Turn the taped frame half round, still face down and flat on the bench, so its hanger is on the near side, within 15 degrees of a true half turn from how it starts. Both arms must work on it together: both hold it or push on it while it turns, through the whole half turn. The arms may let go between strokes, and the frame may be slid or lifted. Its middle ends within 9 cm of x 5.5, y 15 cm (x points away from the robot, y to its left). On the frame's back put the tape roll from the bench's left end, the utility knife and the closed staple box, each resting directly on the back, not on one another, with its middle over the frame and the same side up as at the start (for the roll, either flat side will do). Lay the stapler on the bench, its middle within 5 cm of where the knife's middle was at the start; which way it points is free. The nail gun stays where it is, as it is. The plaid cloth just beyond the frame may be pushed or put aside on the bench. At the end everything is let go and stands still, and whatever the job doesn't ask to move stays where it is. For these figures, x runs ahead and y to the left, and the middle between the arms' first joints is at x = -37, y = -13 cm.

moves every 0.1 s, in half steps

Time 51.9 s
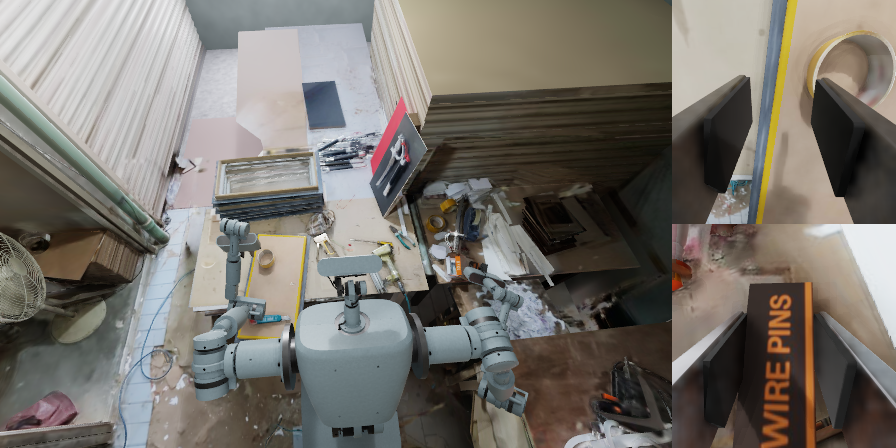C559 R671842393513577563595508471038e638801261 L404804394499600509600501508036e403792331

R500500500500500500463
R500500500500500500463
R500500500500500500463
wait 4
R500474500
R500448500
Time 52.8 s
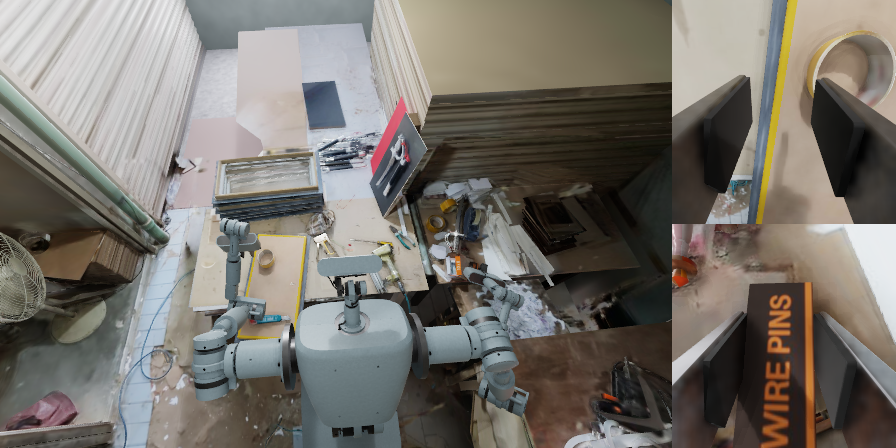C559 R671839392512577562595509471037e640801262 L404804394499600509600501508036e403792331

R500422502
R500404504
R478408530502494500490
R456420555504488500490
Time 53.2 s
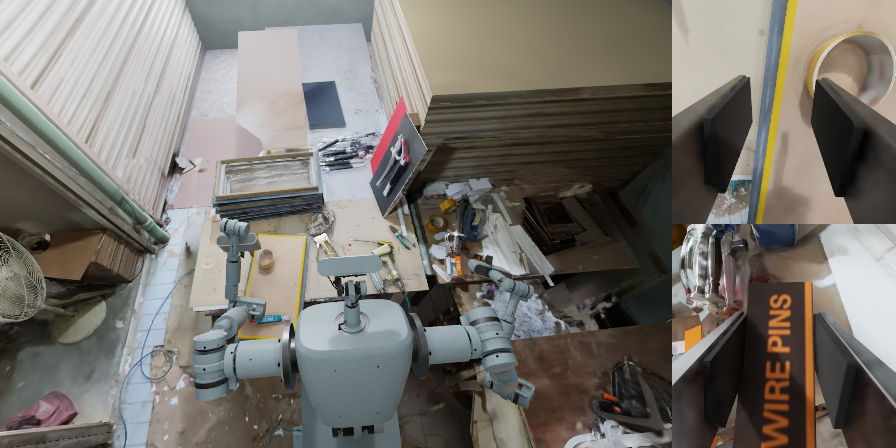C559 R667821396510577563596509473037e646801270 L404804394499600509600501508036e403792331

R430440581506480500490
R413462594504476498490
R392472582504474498490
R377478561506472500490
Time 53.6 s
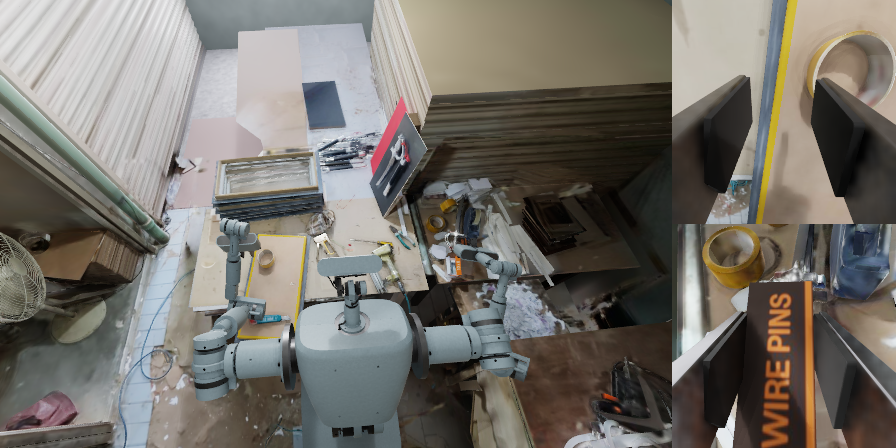C559 R647813413499575566599509491037e648803287 L404804394499600509600501508036e403792331

R367486534504474500490
R363492514504476500490
R364494496504478502490
R359496483502478500490
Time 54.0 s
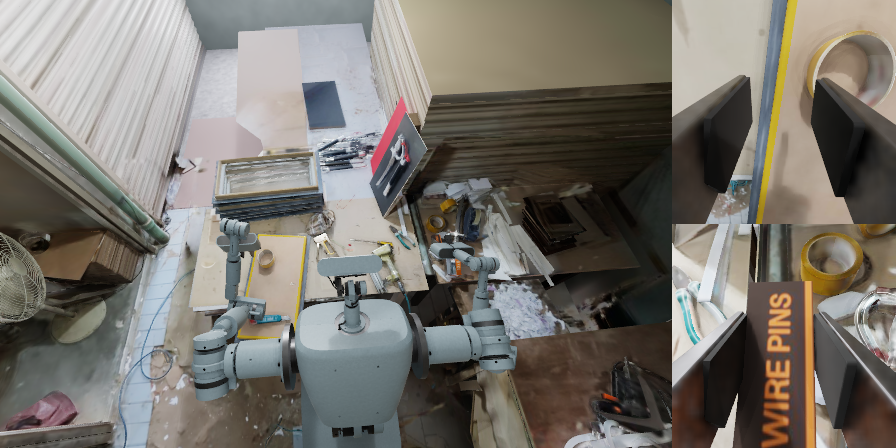C559 R618812414487574566599509510037e640806293 L404804394499600509600501508036e403792331

R359498481504476500490
R359498481504476500490
R361498478504476500490
R361498480504476502490
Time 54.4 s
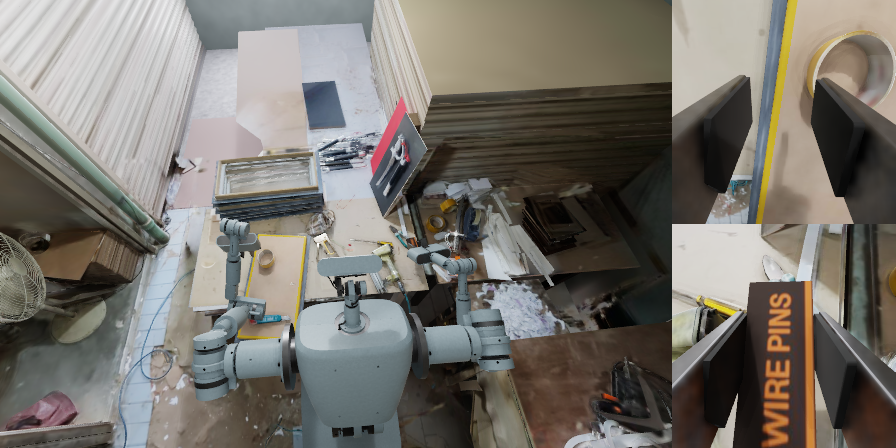C559 R588812410475572565596509527037e631809294 L404804394499600509600501508036e403792331

R361498480502476502490
R359498479504476500490
R359496479504476500490
R359498477502476500490e452506522
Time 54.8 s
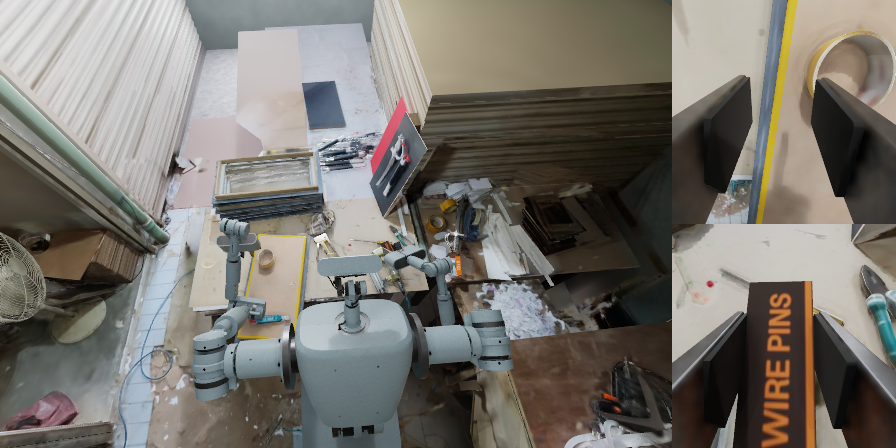C559 R559812406464571561589509544037e620811297 L404804394499600509600501508036e403792331

R361496480504478500490e452504524
R361496480504478500490
R361498478504476500490
R363498480504476502490
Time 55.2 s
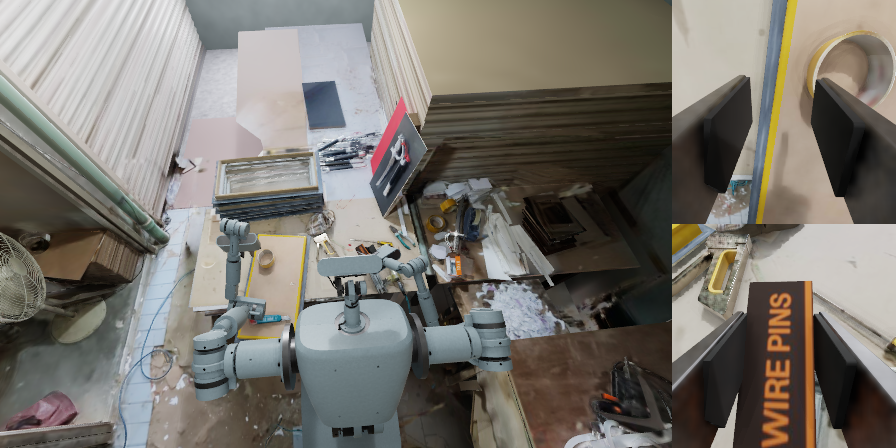C559 R529812401453569555581507559037e608811302 L404804394499600509600501508036e403792331

R361498476502476500490
R359498477502476500490
R359496479504476502490
R359496477504476500490
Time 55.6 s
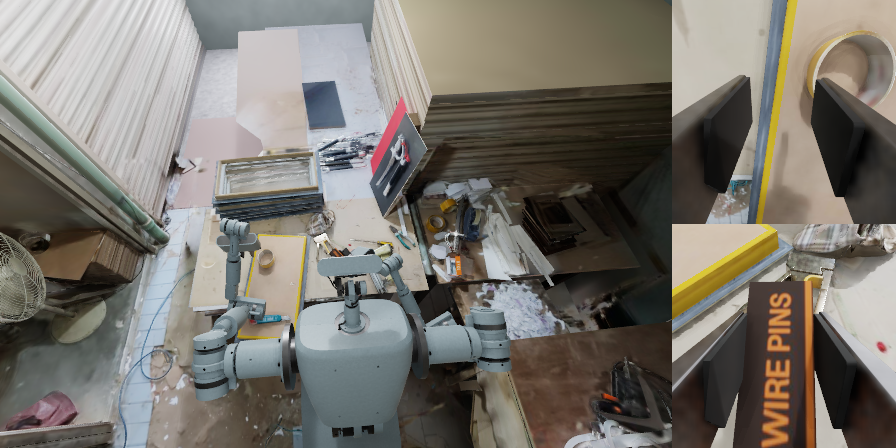C559 R503812397445568549570507571037e596809307 L404804394499600509600501508036e403792331

R359496477504476500490e422482520
R363496478504476500490e424478518
R362498470502476500490
R366498464502476500490
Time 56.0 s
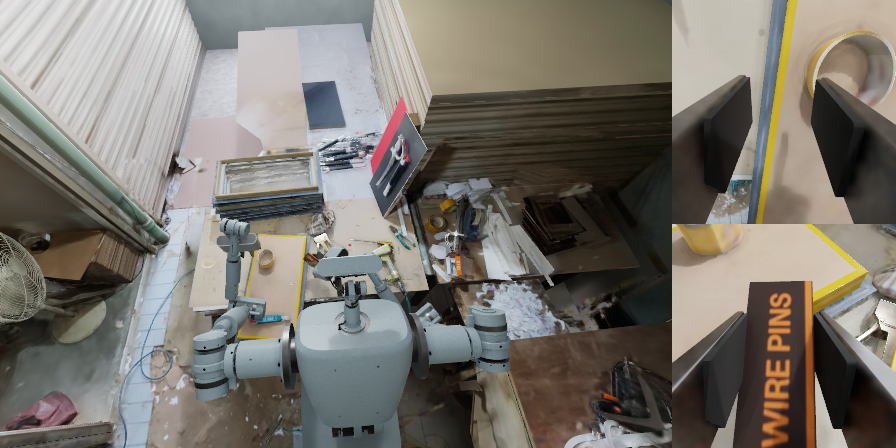C559 R474812392437567540557504582037e581805312 L404804394499600509600501508036e403792331

R380498443504476500490
R393500424504476500490
R407500405502476502490
R420500396502478502490
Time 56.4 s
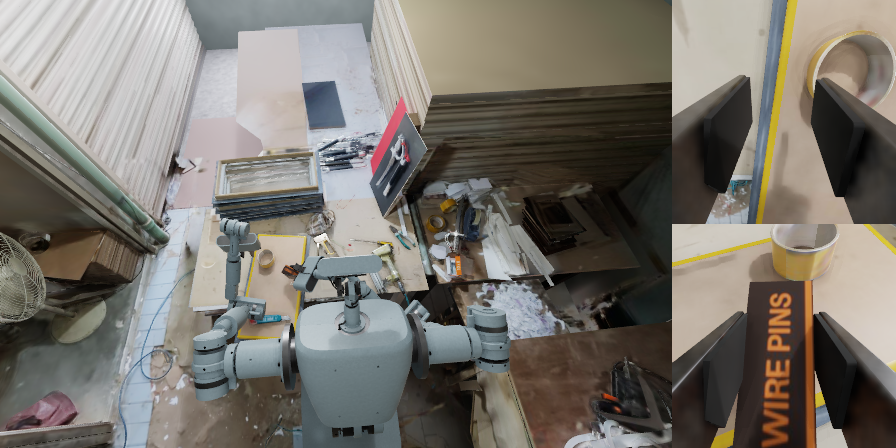C559 R450812377430565530541502591037e571801312 L404804394499600509600501508036e403792331

R433508399502478500490
R441512401502478500490
R463532435502488500490
R480550466
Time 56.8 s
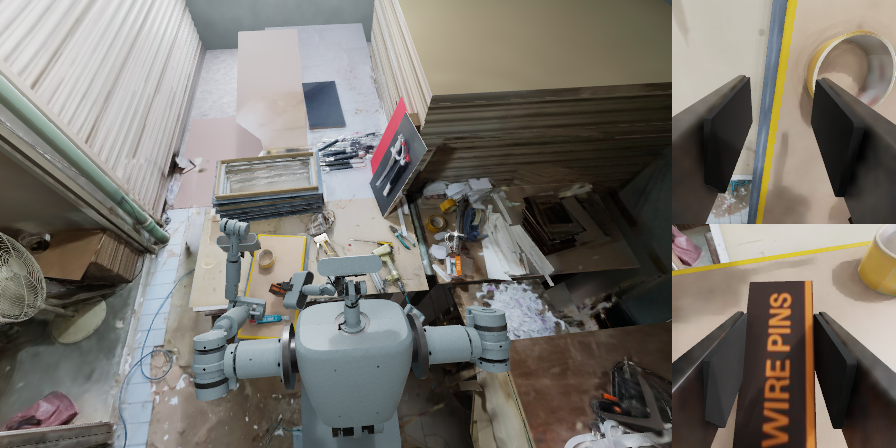C559 R437816356426564520527501596037e568801306 L404804394499600509600500508036e403792331

R493544487
R500532496
R502516500500498500517
R500504500500498500517
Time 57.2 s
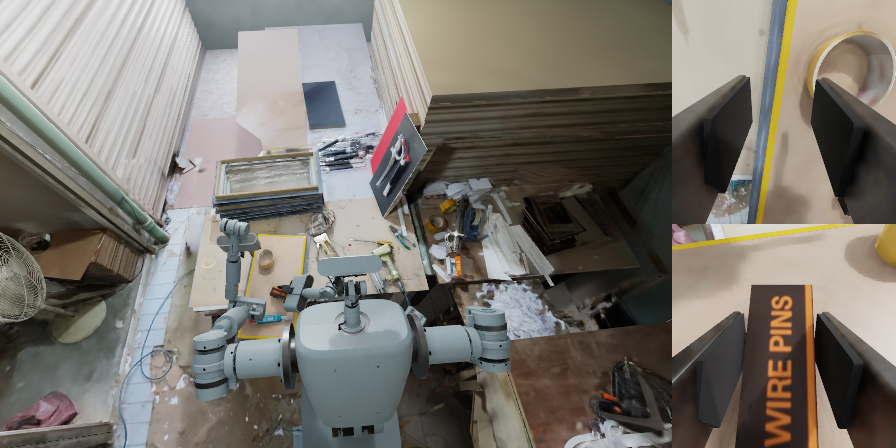C559 R437822356426564520527501596048e569803305 L404804394499600509600500508036e403792331

R500500500500500500512
hold
hold
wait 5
R506482498
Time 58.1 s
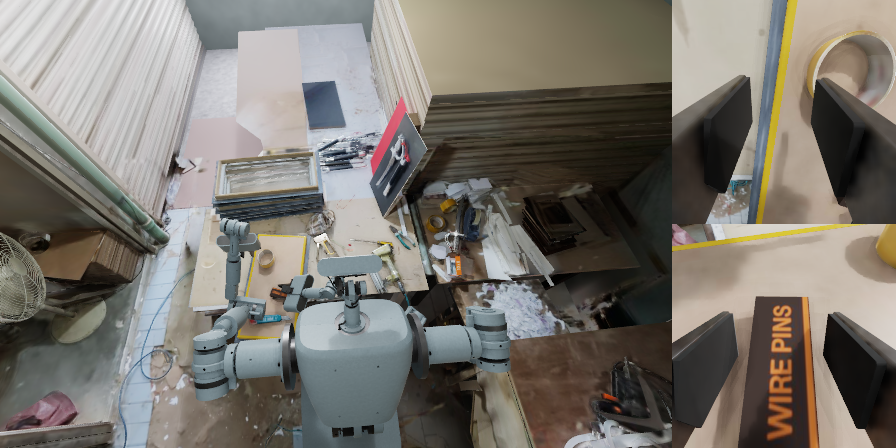C559 R438821356426564520527501596054e569802305 L404804394499600509600500508036e403792331

R512464497
R520444496
R527434494
R537432491
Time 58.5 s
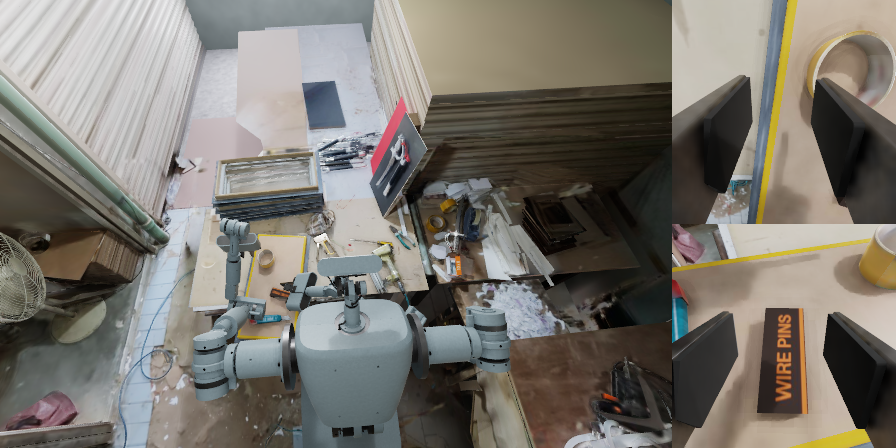C559 R443810354426565520526501596054e569802305 L404804394499600509600500508036e403792331

R545436487
R537452491
R527472494
R514486497
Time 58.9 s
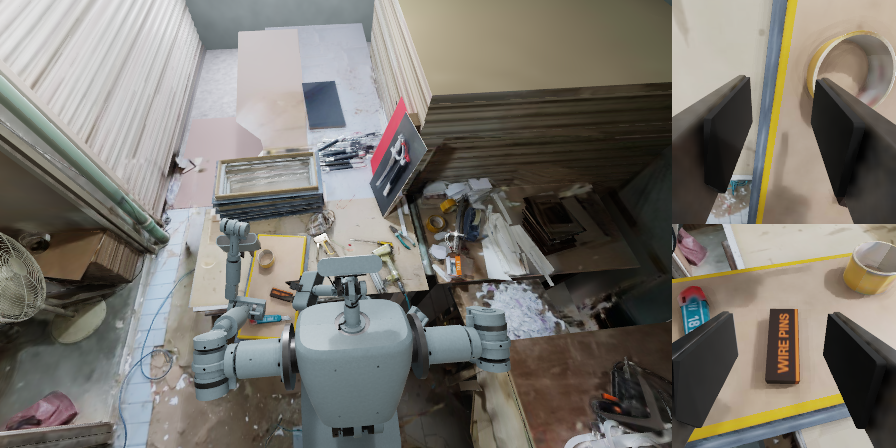C559 R449800352426564520527500596054e571803306 L404804394499600509600500508036e403792331

R502496500
hold
hold
hold
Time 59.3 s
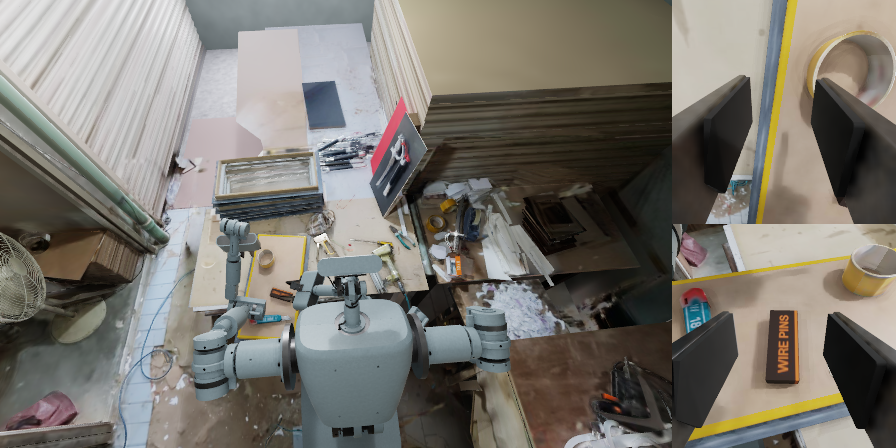C559 R450800352426564520527500596054e571803306 L404804394499600509600500508036e403792331

hold
hold
hold
hold
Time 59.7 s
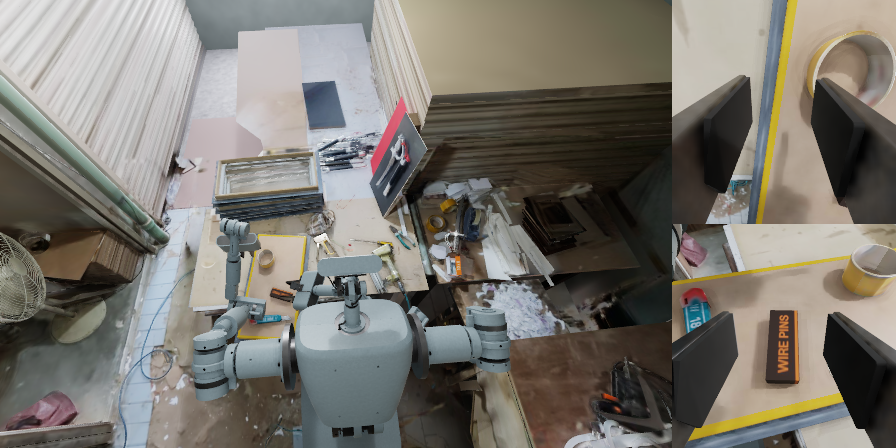C559 R450800352426564520527500596054e571803306 L404804394499600509600501508036e403792331

hold
hold
hold
hold
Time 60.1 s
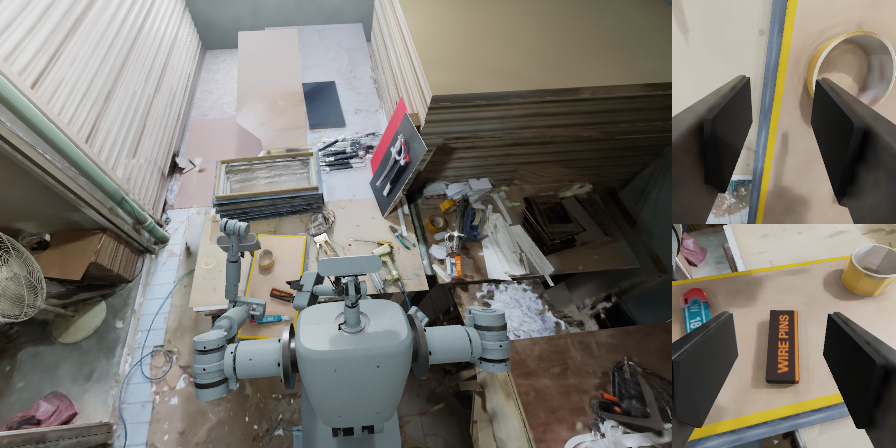C559 R450800352426564520527500596054e571803306 L404804394499600509600501508036e403792331

done
